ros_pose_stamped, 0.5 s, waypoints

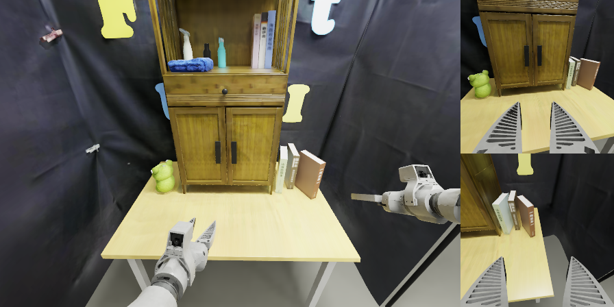R 543 -478 357, 76 -9 -64, -12 -99 0, 119. L 458 112 329, 93 -16 -34, -17 -98 0, 59. Base. Camera 52 23 822, 87 0 -50, 0 -100 -1
right_pose: {position: {x: 0.5434, y: -0.4775, z: 0.3574}, orientation: {x: 0.904, y: -0.057, z: 0.422, w: 0.025}}
right_gripper: {position: 0.1189}
left_pose: {position: {x: 0.4584, y: 0.1122, z: 0.3291}, orientation: {x: 0.816, y: -0.072, z: 0.571, w: 0.050}}
left_gripper: {position: 0.0590}
base: {forward: 0.0000, left: 0.0000, turn_left: 0.000}

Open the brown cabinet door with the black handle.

right_pose: {position: {x: 0.5434, y: -0.4775, z: 0.3574}, orientation: {x: 0.904, y: -0.056, z: 0.423, w: 0.025}}
left_pose: {position: {x: 0.4586, y: 0.1123, z: 0.3293}, orientation: {x: 0.816, y: -0.072, z: 0.571, w: 0.050}}
left_gripper: {position: 0.0595}
base: {forward: 0.0218, left: 0.0013, turn_left: 0.000}
